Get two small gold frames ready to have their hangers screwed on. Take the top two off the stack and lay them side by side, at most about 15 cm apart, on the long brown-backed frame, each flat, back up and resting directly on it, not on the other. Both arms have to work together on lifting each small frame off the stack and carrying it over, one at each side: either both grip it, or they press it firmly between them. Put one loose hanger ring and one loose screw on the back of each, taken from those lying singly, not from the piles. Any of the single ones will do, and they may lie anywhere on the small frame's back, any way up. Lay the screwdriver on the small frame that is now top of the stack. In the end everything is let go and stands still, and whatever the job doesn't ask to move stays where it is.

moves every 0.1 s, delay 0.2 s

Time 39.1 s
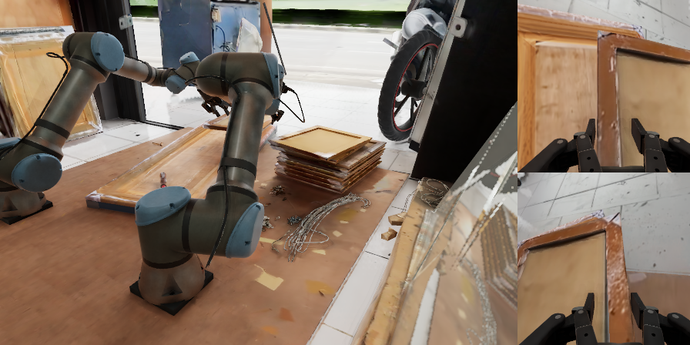C524 R510606641497578563587534463050 L459606663545586525586466461050

R485505513501497500500 L493507506
R486504513501497501500 L494506505500500500500
R486504513 L494506505500499500500
R486505513500498501500 L495507506
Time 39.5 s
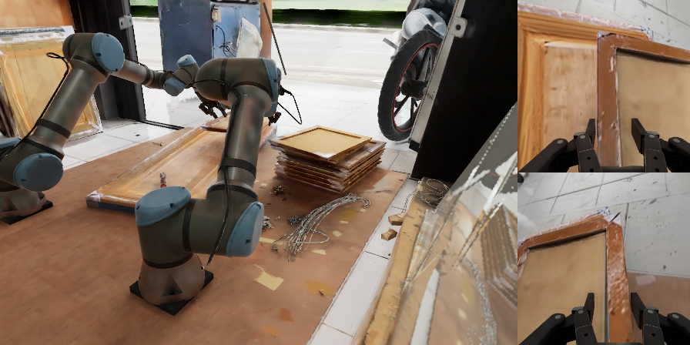C524 R507609645496577563587533465050 L455609666545585526586466462050

R484505513 L493508507499499499500
R485505513500497500500 L494507507499499499500
R485505513500497500500 L494506507
R485506514500497500500 L494507506500499500500
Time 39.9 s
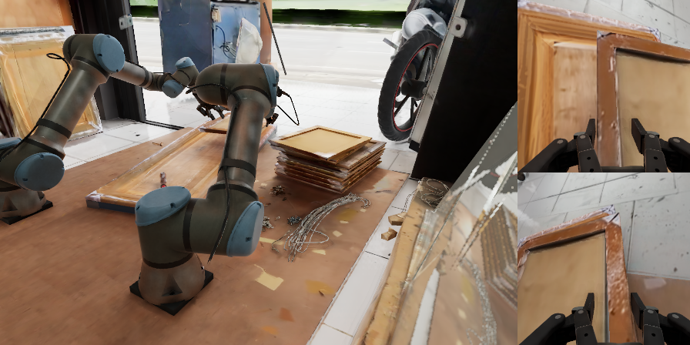C524 R504611649495578563588534466050 L452612669544586527587466464050

R484506514 L493507507
R486505512501497501500 L494506505500499499500
R486504512 L495507506
R486505512501497501500 L495507505500499499500
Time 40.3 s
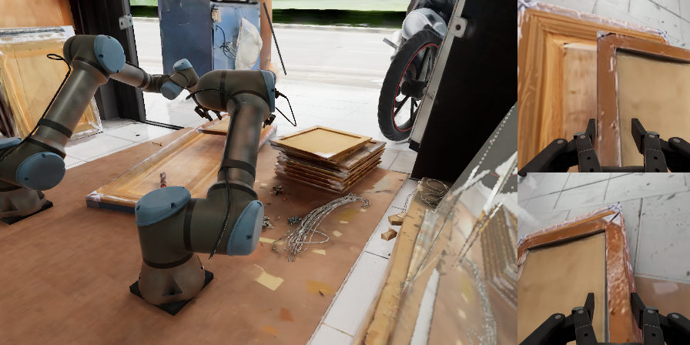C524 R501614653494578563588533467050 L448614673543586528588467466050

R485506513 L495508506
R485507513500498500500 L494507507500499500500
R485506513500497500500 L494508507
R485506513 L494507507500499499500
